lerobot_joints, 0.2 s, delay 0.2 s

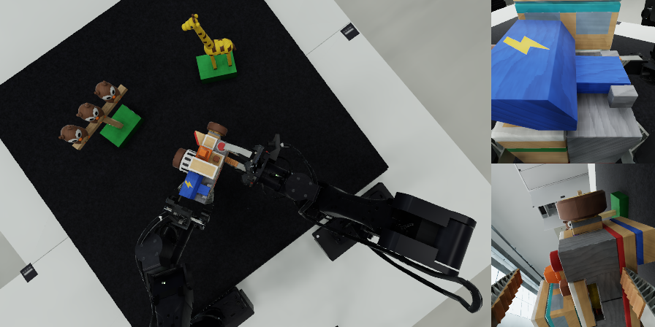R joints 34 94 24 68 3 104, 360 -48 200, 87 49 -4, -16 21 -97, 90. L joints -14 83 33 27 39 16, 338 66 170, 52 -79 -32, -84 -55 -2, 62. Camera 294 -49 833, 5 -3 -100, -57 -82 0
{"right_j1.pos": 34.1, "right_j2.pos": 93.8, "right_j3.pos": 24.2, "right_j4.pos": 67.7, "right_j5.pos": 3.5, "right_j6.pos": 104.2, "right_grip.pos": 100, "left_j1.pos": -14.0, "left_j2.pos": 82.6, "left_j3.pos": 32.7, "left_j4.pos": 26.6, "left_j5.pos": 39.1, "left_j6.pos": 16.3, "left_grip.pos": 69}

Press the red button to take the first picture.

{"right_j1.pos": 34.4, "right_j2.pos": 95.8, "right_j3.pos": 24.4, "right_j4.pos": 67.6, "right_j5.pos": 1.9, "right_j6.pos": 104.3, "right_grip.pos": 100, "left_j1.pos": -14.0, "left_j2.pos": 82.8, "left_j3.pos": 32.7, "left_j4.pos": 27.0, "left_j5.pos": 40.9, "left_j6.pos": 16.4, "left_grip.pos": 46}
